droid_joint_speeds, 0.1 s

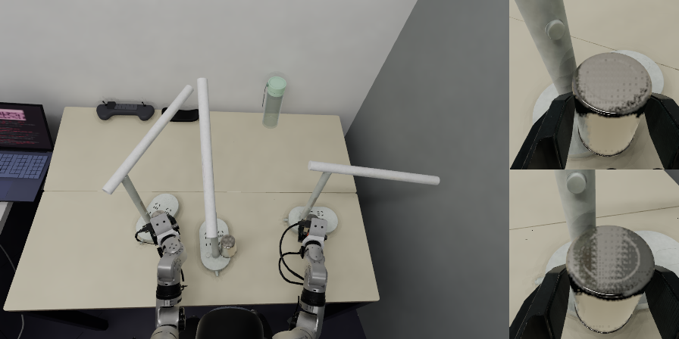R joints -25 -23 -18 -11 25 59 -5, 364 -284 88, 88 -19 -43, -21 -98 0, 49. L joints -32 9 10 -8 -21 57 37, 392 198 90, 81 38 -43, 42 -91 -1, 49. Camera 4 0 1023, 52 -10 -85, -7 -99 8

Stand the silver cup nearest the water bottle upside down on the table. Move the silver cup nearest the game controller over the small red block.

[-0.31, -0.13, -0.27, -0.35, 0.24, 0.74, -0.14, 0.55, -0.39, -0.02, 0.20, -0.30, -0.15, 0.68, 0.23, 0.55]
